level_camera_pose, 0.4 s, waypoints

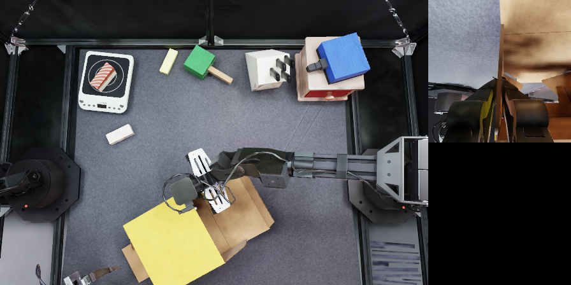R -66 760 -16, -56 78 -28, 45 1 -89, 3. L -221 753 -227, 66 64 38, -51 2 86, 54. Camera 857, 0 99 14, 100 0 0
R484690246444578472545501411003 L445688193566564538449502586054

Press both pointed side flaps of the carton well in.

R477678243460590484548506413000 L444688194566565537450502586054
